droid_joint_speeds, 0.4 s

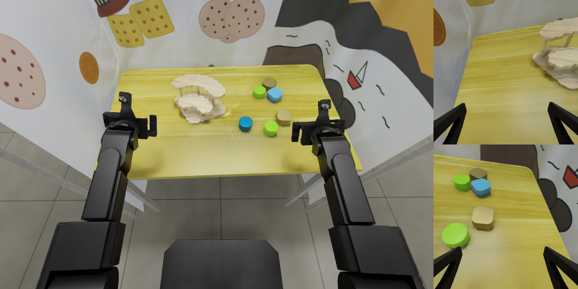R joints -5 9 -1 -85 1 -1 33, 605 -291 146, 84 -13 -53, -5 -98 17, 99. L joints 6 -9 1 87 0 1 -33, 614 288 170, 86 12 -49, 5 -99 -16, 99. Torso joints 0. Base. Camera 219 22 668, 50 0 -86, 1 -100 0

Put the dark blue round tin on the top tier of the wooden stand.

[0.00, 0.00, 0.00, 0.00, 0.00, 0.00, 0.00, 0.01, 0.00, 0.00, 0.00, 0.00, 0.00, 0.00, 0.00, 0.01, 0.000, 0.046, 0.017, 0.000]
